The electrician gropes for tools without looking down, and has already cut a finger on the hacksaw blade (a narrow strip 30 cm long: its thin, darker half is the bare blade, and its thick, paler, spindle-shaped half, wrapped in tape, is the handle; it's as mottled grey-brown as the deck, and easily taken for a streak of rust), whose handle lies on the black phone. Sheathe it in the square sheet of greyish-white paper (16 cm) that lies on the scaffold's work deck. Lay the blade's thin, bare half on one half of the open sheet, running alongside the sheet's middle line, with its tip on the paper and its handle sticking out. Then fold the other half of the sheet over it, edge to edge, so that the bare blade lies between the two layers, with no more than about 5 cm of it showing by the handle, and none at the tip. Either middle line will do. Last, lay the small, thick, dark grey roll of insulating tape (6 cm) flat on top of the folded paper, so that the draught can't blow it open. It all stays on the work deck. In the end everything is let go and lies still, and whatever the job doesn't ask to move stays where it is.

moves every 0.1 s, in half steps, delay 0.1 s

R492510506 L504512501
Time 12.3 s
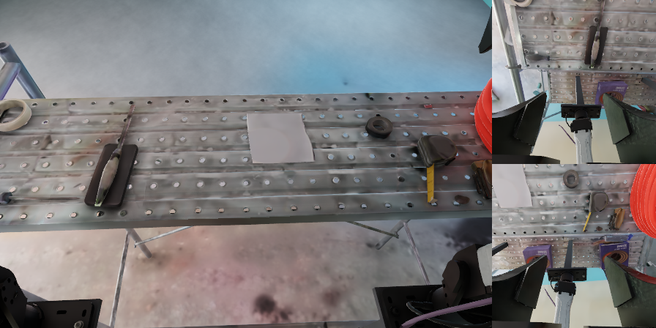C554 R593560347500589546600499501087 L404562337498589545600498507087

R485522511 L509526505
R471544520497500500500 L517550508503502500500
R456554528 L525560509509502502500
R464540524 L523540510514502502500
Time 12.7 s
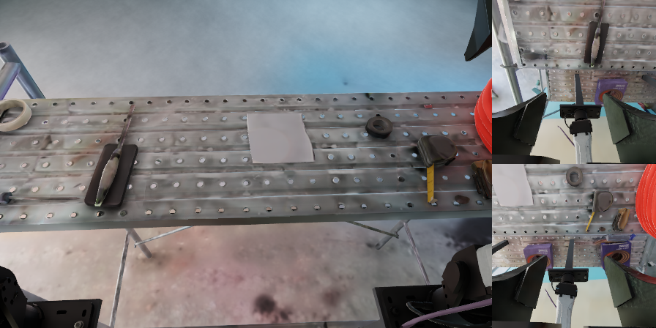C554 R590566349498590543600501503087 L405570337500591541600497507087

R468536530507504498500 L521538519519502503500
R468538533508506497500 L520544526520500505500
R461546535506504497500 L525560526516500503500
R457552536504504498500 L527562527516500503500
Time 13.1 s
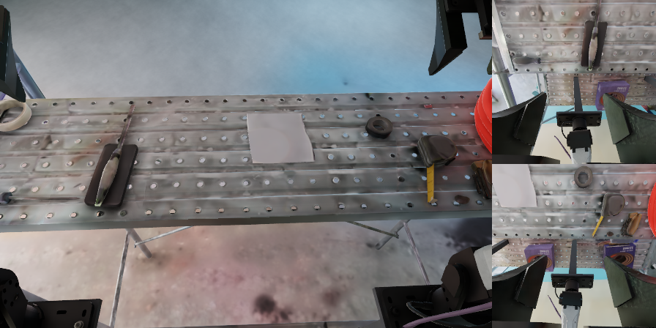C554 R583575353497591541600501505087 L409580337501590543600497504087

R457554542504506498500 L523560531519500503500
R458560543504506498500 L524556530521500503500
R457566545501506499500 L523556531521500503500
R457568545501506499500 L526556534521500503500
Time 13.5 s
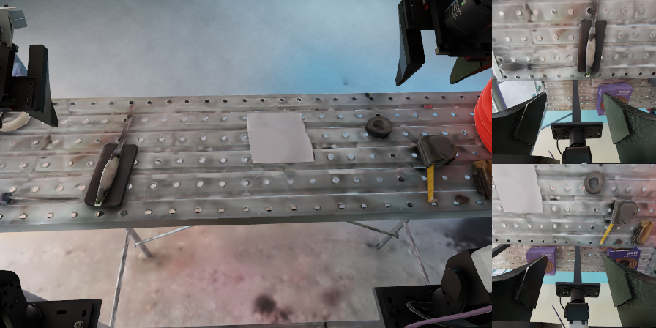C554 R575584357496591541600501506087 L414594339501590544600498502087

R457566545501506499500 L526554534521500503500
R457568545500506497500 L526556534520500502500
R454570545500506497500 L524556536520498502500
R455570543 L524554536520498502500
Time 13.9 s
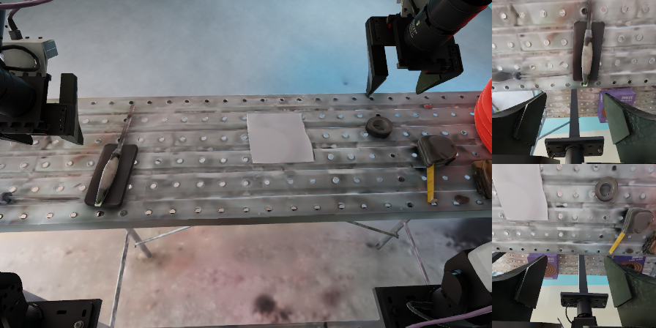C554 R567595363496592540600501507087 L418607340502588547600498500087

R455570541 L524560536520500502500
R455570541500504497500 L527566535518500500500
R457570539 L526570534516500501500
R455572541 L524560536516498501500
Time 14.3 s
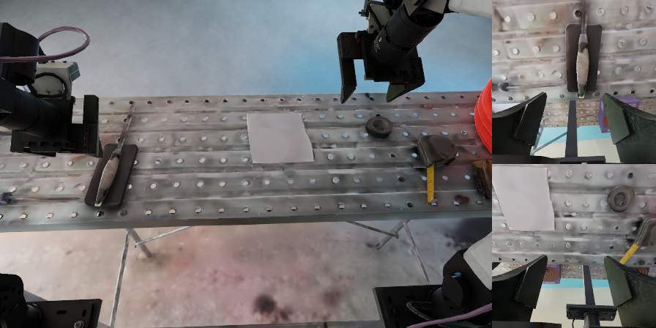C554 R559605369496592539600501507087 L422619342502586550600499498087

R455572538499504499500 L522550536517498502500
R455572538 L520542534517498502500
R455570538497504497500 L513524528514498502500
R457560539 L507508522511498499500
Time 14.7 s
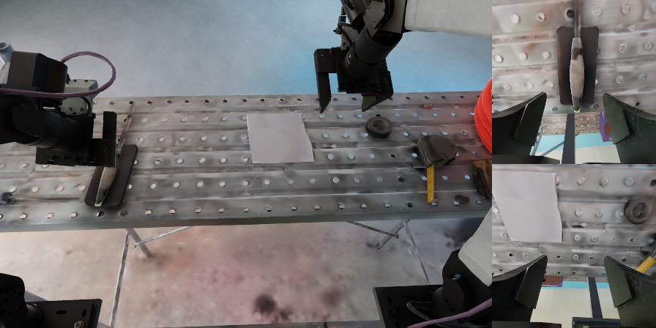C554 R552618373496593536600501507087 L426629345502585553600500497087

R458546540 L502496518510498501500
R464534540506504500500 L501496511506498500500
R477516531507504498500 L500500506
R482514526504504498500
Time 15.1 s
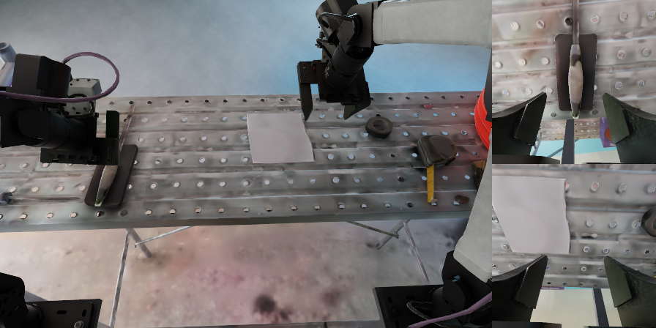C554 R546626377496594534600501507087 L426629347502583556600500497087

R484514523
R481518524
R484520518
R484518515
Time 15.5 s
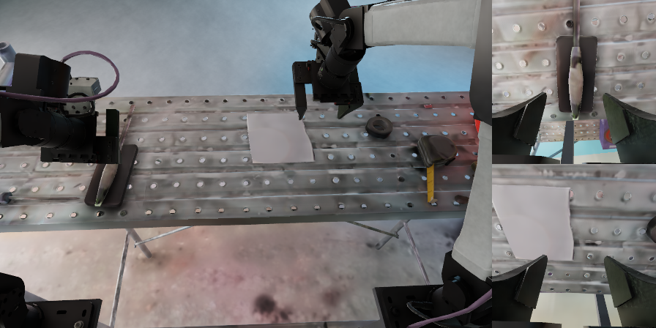C554 R544629380496594535600502507087 L426629347502582557600499498087

R485514516
R487514518
R487514518
R491512513
